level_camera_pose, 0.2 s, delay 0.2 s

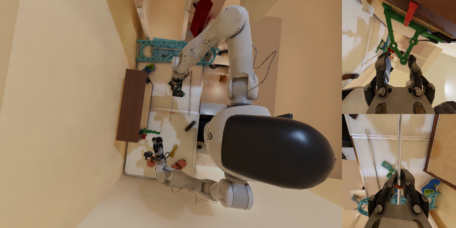R 26 984 223, -12 91 -40, -99 -9 10, 7. L -108 969 -137, -25 19 95, -41 -91 7, 44. Camera 1189, 0 100 4, 100 0 0
R506746306488591460401491510007 L473742216475519595459409507044

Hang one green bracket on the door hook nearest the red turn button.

R500744302469588465405471511000 L477738214466507594486401502046
